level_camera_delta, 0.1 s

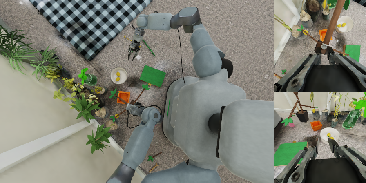R -67 1050 329, -34 52 -78, -92 0 40, 33. L -51 935 -54, -39 92 11, 28 0 96, 14. Camera 1251, -1 100 6, 100 1 0

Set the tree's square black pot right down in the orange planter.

R500500500500500500499 L493500521499517501486
